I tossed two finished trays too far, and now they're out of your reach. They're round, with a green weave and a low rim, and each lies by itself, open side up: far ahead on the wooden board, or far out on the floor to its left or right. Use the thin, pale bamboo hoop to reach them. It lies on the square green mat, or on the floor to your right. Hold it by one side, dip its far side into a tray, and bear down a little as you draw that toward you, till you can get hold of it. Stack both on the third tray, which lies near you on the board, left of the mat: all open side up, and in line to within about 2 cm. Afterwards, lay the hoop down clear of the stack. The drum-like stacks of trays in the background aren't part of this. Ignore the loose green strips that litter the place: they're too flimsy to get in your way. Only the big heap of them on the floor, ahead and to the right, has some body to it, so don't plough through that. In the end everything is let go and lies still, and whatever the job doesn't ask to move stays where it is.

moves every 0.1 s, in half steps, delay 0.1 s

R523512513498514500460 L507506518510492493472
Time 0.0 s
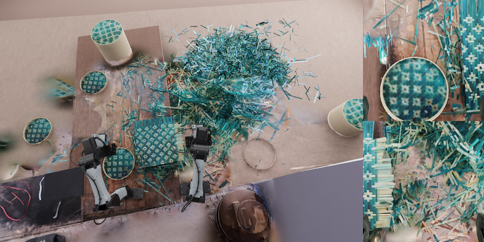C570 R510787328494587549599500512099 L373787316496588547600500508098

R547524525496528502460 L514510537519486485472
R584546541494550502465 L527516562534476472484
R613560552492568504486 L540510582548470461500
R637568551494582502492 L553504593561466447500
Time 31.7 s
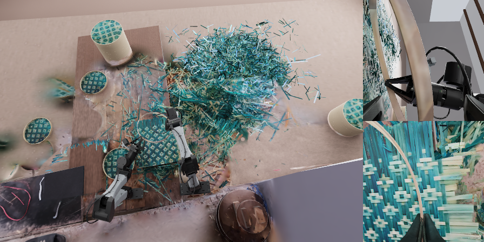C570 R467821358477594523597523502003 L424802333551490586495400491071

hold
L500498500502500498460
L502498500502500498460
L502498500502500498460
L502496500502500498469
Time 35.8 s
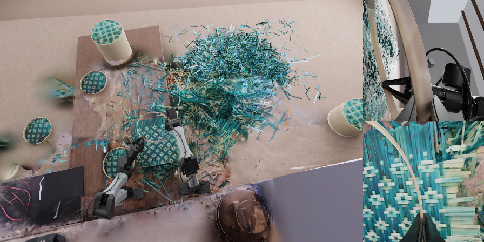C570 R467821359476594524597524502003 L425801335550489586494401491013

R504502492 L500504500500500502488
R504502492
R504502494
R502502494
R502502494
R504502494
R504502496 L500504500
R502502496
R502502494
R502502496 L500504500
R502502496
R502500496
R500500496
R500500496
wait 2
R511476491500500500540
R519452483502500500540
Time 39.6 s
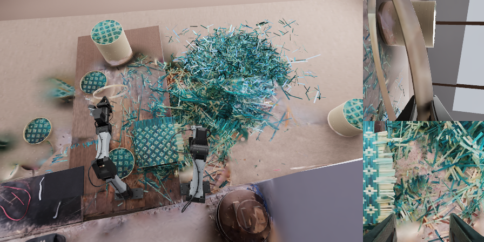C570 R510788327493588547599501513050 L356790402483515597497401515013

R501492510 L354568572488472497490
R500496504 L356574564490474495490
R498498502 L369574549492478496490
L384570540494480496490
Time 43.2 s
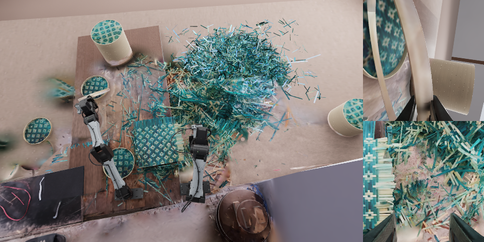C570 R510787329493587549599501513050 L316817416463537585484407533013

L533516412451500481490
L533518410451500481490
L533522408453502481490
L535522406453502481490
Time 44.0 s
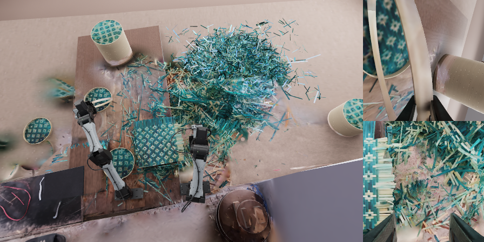C570 R510787329493587549599501513050 L323810399468560573475420555013

L544526390457502484490
L544526388459502486490
L546526382463502486490
L548522380467502488490
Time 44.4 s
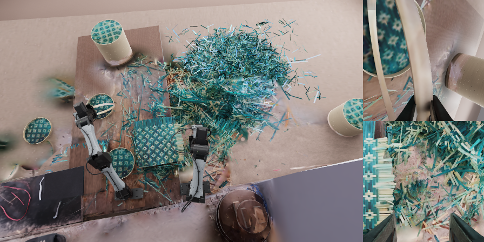C570 R510787329493587549599501513050 L329808387471570566471428563013

L549520376470502490490
L549520376474502493490
L546520380478502493490
L542518388480502495490
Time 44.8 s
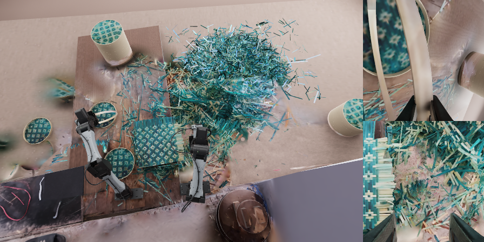C570 R510787329493587549599501513050 L335808373473574561469433568013

L535518404482502495490
L530520418484502495490
L524512435486502497490
L521504447490502497490
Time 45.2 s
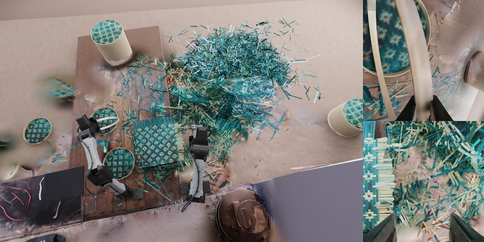C570 R510787329493587549599501513050 L339807362473576560468435569013

L521478445496502500490
L525456437500502504490
L530428427508502506490
L532406424514502509490
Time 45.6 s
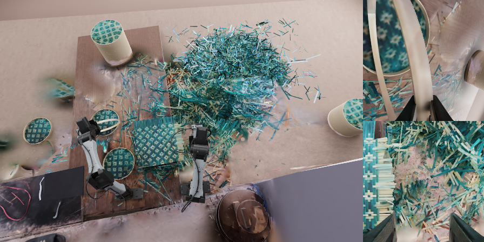C570 R510787329493587549599501513050 L341804358473575560469434568013

L525426441510504509490
L516456459504502506490
L509492474
L505510480494502500490
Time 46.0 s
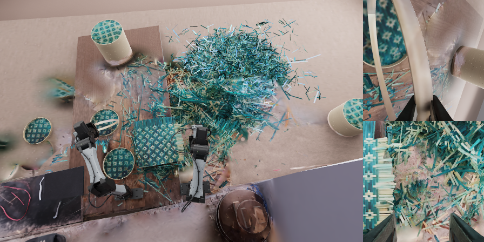C570 R510787329493587549599501513050 L344792352470569566471427563013

L505508482494502500490
L505508482494502500490
L505502484
L505498488
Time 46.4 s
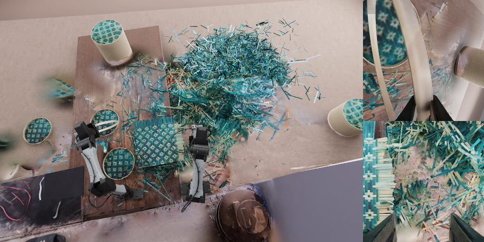C570 R510787329493587549599501513050 L344794351471571564471430565013

L503494490
L502490494
L500492498
hold
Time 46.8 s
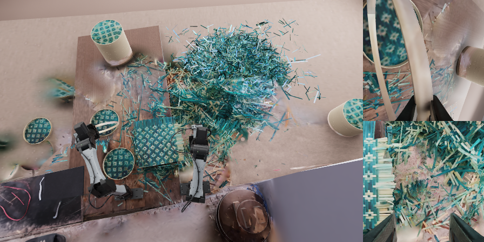C570 R510787329493587549599501513050 L344793349471571564472429565013

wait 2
L492476494508498504490
L485452483516496507490
L471426476523492513490
L463408476531490516490
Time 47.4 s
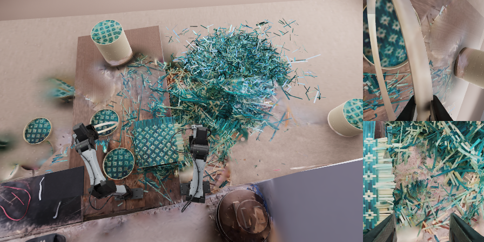C570 R510787329493587549599501513050 L343791347469569565471428563013

L445410489535486520490
L428422500537484520490
L403454519535482520490
L386476532535482520490
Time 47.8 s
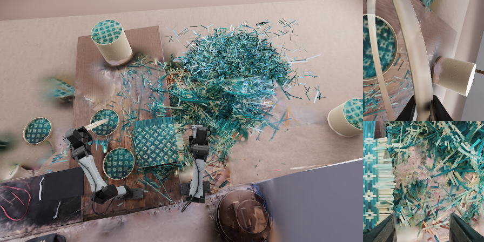C570 R510787329493587549599501513050 L334779343458555572473417549013

L369508549533482522490
L354536564531482522490
L346560564529482520490
L341566556531482522490
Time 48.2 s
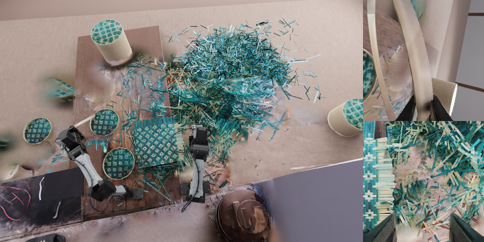C570 R510787329493587549599501513050 L311787348444543571475410535013

L344560536533480526490
L344552526535480528490
L347544518533480528490
L343540514531482526490
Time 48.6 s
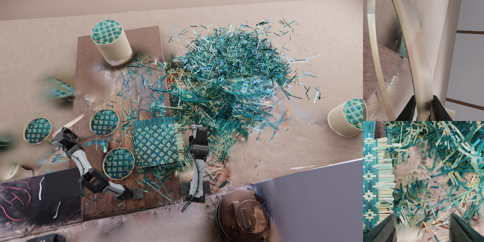C570 R510787329493587549599501513050 L286803350433533566478406525013

L341534510525482521490
L339518509523482519490
L341504510519484517490
L343506510515484513490
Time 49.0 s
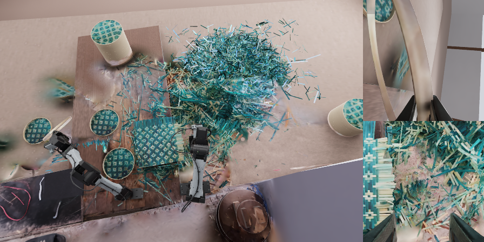C570 R510787329493587549599501513050 L264814349425527560480404519013

L352524500512484507490
L360550491506486500490
L385574482500486494490
L401582479499488490490
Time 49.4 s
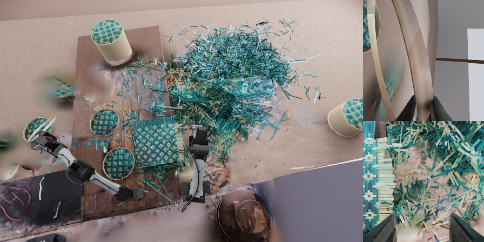C570 R510787329493587549599501513050 L239815348418518555486402512013

L425578480499490490490
L441568485501492490490
L466550492500496492490
L484536499502498494490
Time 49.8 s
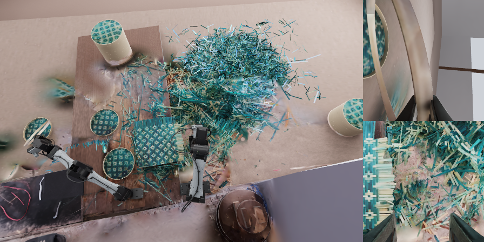C570 R510787329493587549599501513050 L225824343416521549483402512013

L498528506
L500518508
L499518510
L500518508
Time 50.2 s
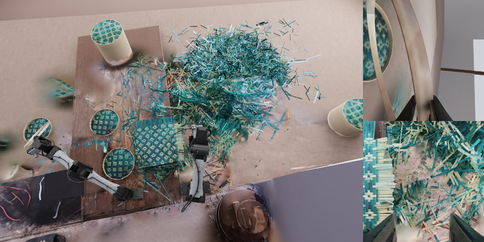C570 R510787329493587549599501513050 L225826342416523549481403513013

L498518508
L496514504
L496506504
L498494502
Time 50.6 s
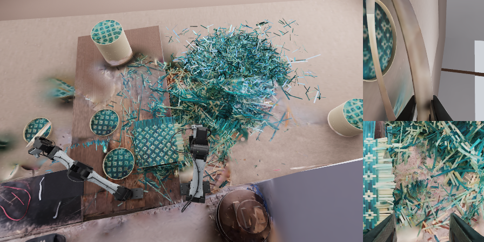C570 R510787329493587549599501513050 L225829343416525549479403512013

L500482502
L500480500
L500484500
L500486500
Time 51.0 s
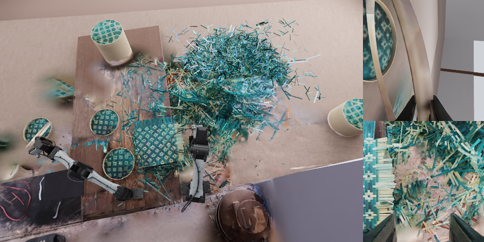C570 R510787329493587549599501513050 L225830343416523549480403511013

L500488500
L500490500
L502494500
hold
